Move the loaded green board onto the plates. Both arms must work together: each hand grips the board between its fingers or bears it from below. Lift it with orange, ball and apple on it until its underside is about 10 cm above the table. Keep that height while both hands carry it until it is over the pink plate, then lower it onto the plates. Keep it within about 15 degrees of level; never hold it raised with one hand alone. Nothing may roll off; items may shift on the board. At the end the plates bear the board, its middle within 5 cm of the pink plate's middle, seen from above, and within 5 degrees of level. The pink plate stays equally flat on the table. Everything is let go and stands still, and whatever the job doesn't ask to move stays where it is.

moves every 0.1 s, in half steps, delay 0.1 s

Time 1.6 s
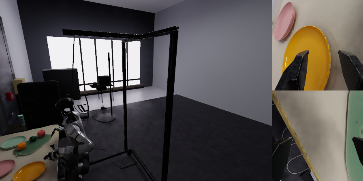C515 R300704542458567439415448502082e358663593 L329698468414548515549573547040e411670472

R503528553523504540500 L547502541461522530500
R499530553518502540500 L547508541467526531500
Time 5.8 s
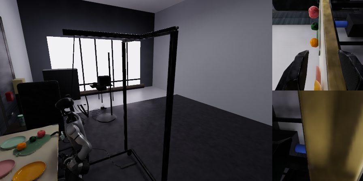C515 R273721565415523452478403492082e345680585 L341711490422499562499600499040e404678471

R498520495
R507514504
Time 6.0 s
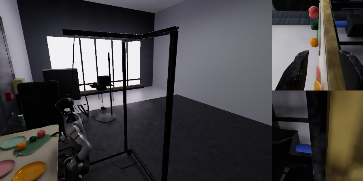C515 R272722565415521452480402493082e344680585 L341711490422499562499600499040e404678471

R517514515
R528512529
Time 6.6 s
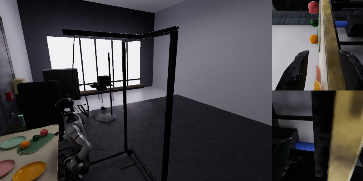C515 R280722575415520452481402492082e345677587 L341711490422499562499600499040e404678471

R551512551
R549510551
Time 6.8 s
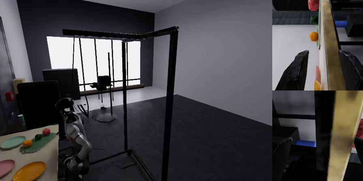C515 R283722578415520452481402492082e345676588 L341711490422499562499600499040e404678471

R548508548
R541504540
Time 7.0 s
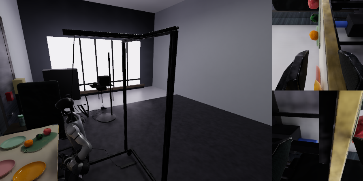C515 R287723582415522452480402492082e345675589 L341711490422499562499600499040e404678471

R534504535
R522504519
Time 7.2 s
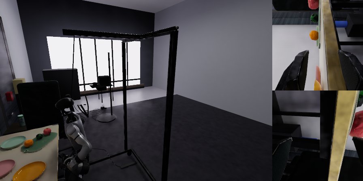C515 R290722585415522452480402492082e344675589 L341711490422499562499600499040e404678471

R511502510
R504486497500506500500
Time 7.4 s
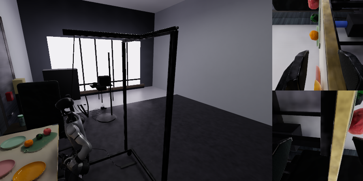C515 R291722586415522452480402492082e344675589 L341711490422499562499600499040e404678471

R501472494501512503500
R490464484497524514486
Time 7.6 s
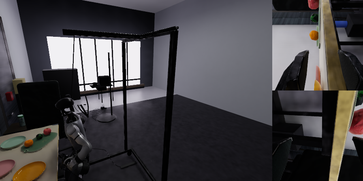C515 R293721586414524455477403491082e348673590 L341711490422499562499600499040e404678471

R479466474497532521486
R480472472497540521482
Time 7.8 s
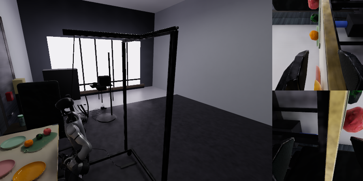C515 R292718583408517465483402496067e357673588 L341711490422499562499600499040e404678471

R480472477497542521489
R484480488500526513494
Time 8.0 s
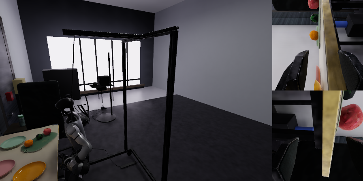C515 R291717581404513474487401499060e361674585 L341711490422499562499600499040e404678471

R489482490501522512490
R492486489500522509490
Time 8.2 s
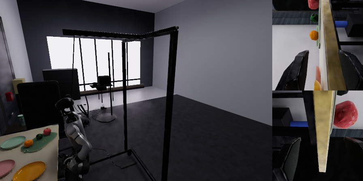C515 R290715581403510479490400499055e364675583 L341711490422499562499600499040e404678471

R495488484497526510494
R496492489501516507500
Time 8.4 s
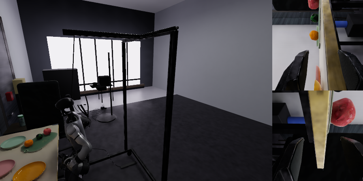C515 R290714580401506488494400502050e366677580 L341711490422499562499600499040e404678471

R497494488502512505490
R496494485502512505490
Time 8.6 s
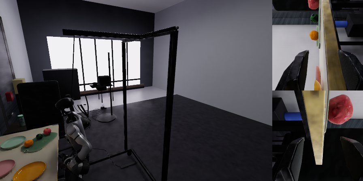C515 R290713580400505493495400501045e367678578 L341711490422499562499600499040e404678471

R496492480498516508494
R496490480498516508500
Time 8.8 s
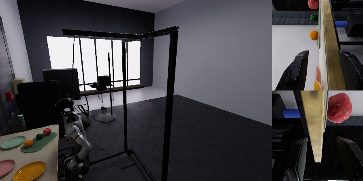C515 R290713579400503498497400502040e368679576 L341711490422499562499600499040e404678471

R495492482499510506500
R495496487
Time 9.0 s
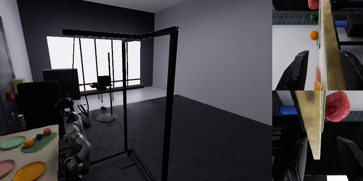C515 R290712578400500503500400503040e369680574 L341711490422499562499600499040e404678471

R496498489
R498500490
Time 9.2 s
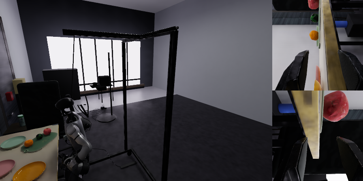C515 R289712578400500503500400502040e369680573 L341711490422499562499600499040e404678471

R498500490
R498500490
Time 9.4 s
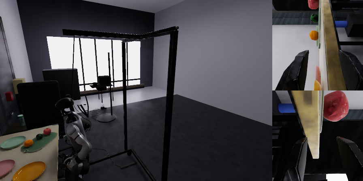C515 R289712578400500503500400502040e369680573 L341711490422499562499600499040e404678471

R497500492
R498500495
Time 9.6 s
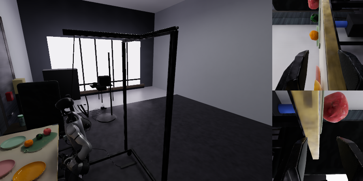C515 R289712577400500503500400502040e369680573 L341711490422499562499600499040e404678471

hold
hold
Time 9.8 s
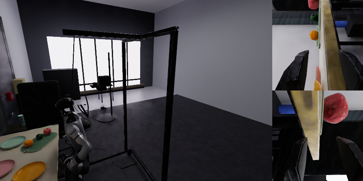C515 R289712577400500502500400502041e369680573 L341711490422499562499600499040e404678471

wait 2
R502504496500494500508
R502508492501488498508
R504518487502474496521
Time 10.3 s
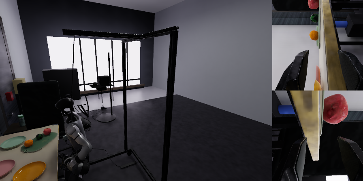C515 R289712576400500500500400502046e368680574 L341711490422499562499600499040e404678471

R506522483500466496517
R506528478501460494526
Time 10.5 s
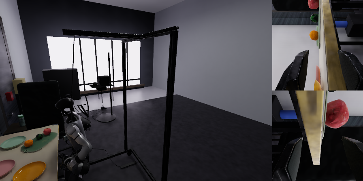C515 R289714575401501490499400501062e366679577 L341711490422499562499600499040e404678471

R507528477501462494518
R480524472500474496512
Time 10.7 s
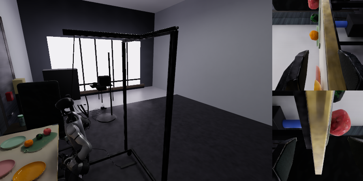C515 R289716572403502477498400500079e363679579 L341711490422499562499600499040e404678471

R453518468500486496500
R455512478
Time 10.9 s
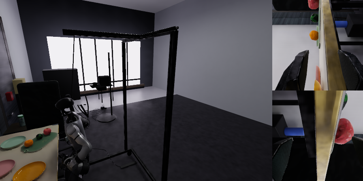C515 R285717568404502471497400501081e359681580 L341711490422499562499600499040e404678471

R456514485
R450518484
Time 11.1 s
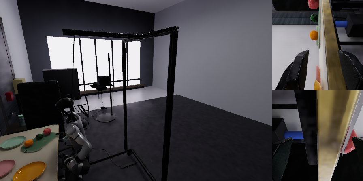C515 R281718566405503470496400501081e356683579 L341711490422499562499600499040e404678471

R462528490
R484536501
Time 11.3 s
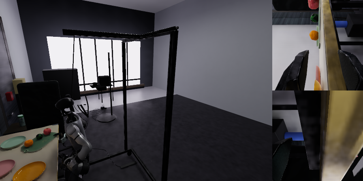C515 R276719563405503470497400501081e353684578 L341711490422499562499600499040e404678471

R500532509
R502520505
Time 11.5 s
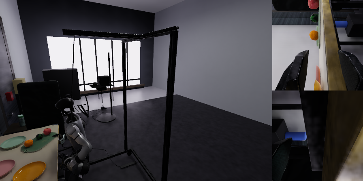C515 R276721564404501471499400501082e350686577 L341711490422499562499600499040e404678471

R511518514
R519516520503500495500
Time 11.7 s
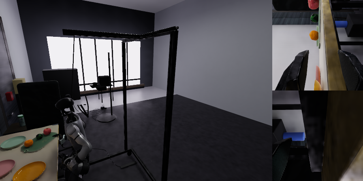C515 R276721564404500471500400502082e350686577 L341711490422499562499600499040e404678471

R527514531501500494500
R533516541502502492500
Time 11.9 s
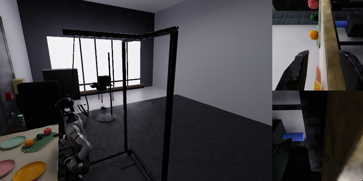C515 R277721566405499470500400502082e350685578 L341711490422499562499600499040e404678471

R538516545502502492500
R539514548502504492500
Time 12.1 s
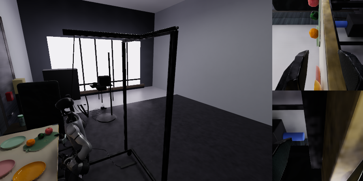C515 R281721569405499469500400502082e351684579 L341711490422499562499600499040e404678471

R538514550504504493500
R538514550504504493500
